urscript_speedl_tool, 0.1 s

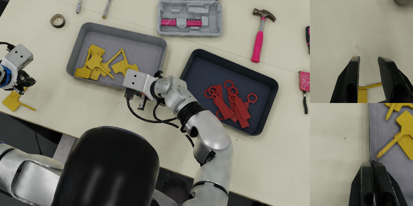R -54 888 321, -59 77 24, 26 -11 96, 3. L -346 859 347, 26 92 30, 77 -1 -64, 23. Camera 925, 0 95 31, 100 0 0

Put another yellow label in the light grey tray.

speedl(in_tool([0.000, 0.000, 0.000, 0.00, 0.00, 0.00]), a=5) # right
rq_move(255) # right
speedl(in_tool([-0.047, -0.017, 0.019, 0.00, 0.00, 0.00]), a=5) # left
rq_move(184) # left
